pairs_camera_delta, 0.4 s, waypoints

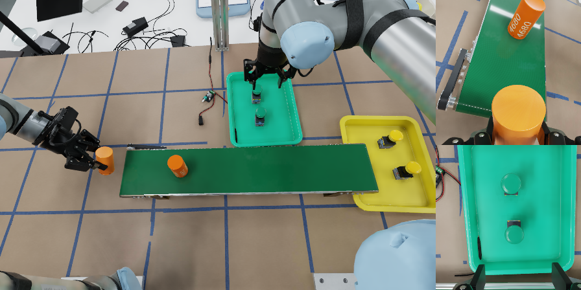R 143 -175 698, 6 41 91, 100 -4 -5, 71. L -341 48 716, 67 48 57, 11 70 -71, 46. Camera 792, -6 -41 -91

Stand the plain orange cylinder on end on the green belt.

R: position x=+0 y=+0 z=+0 grip=+1 | L: position x=+102 y=+3 z=-17 rotation rx=+21.2 ry=+18.2 rz=-1.9 grip=-40
